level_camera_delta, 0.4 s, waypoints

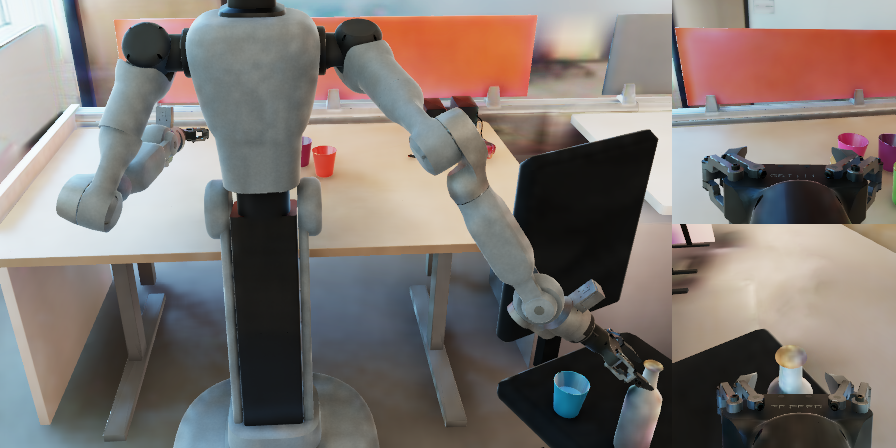R 626 932 1065, 81 59 -8, -10 1 -99, 81. L -424 714 1868, 8 23 97, 100 2 -9, 102. Camera 919, 0 48 88, 100 0 0

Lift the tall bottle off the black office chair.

R512509498500500500499
